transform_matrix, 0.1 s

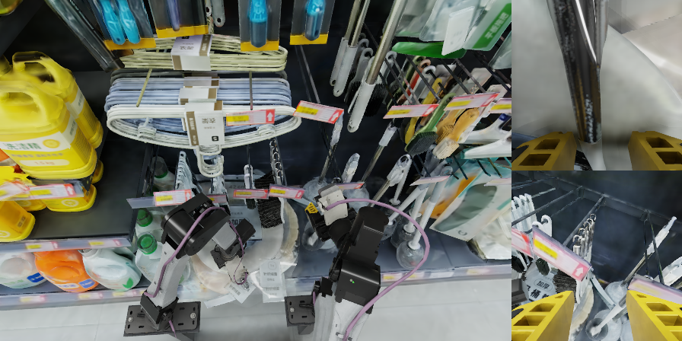R 192 -212 585, 91 21 -36, 31 -92 24, 43. L 215 55 159, 16 10 -98, -48 88 1, 39. Camera -161 -26 1245, 57 -3 -82, -6 -100 0
right matrix: 0.279 0.306 0.910 0.192 0.327 -0.922 0.210 -0.212 0.903 0.239 -0.357 0.585; gripper: 0.043
left matrix: -0.865 -0.476 0.160 0.215 -0.466 0.879 0.098 0.055 -0.187 0.011 -0.982 0.159; gripper: 0.039

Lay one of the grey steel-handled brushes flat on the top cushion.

right matrix: 0.279 0.308 0.910 0.192 0.327 -0.921 0.211 -0.212 0.903 0.239 -0.358 0.585; gripper: 0.044
left matrix: -0.692 -0.626 0.359 0.232 -0.664 0.747 0.022 0.016 -0.282 -0.223 -0.933 0.202; gripper: 0.040
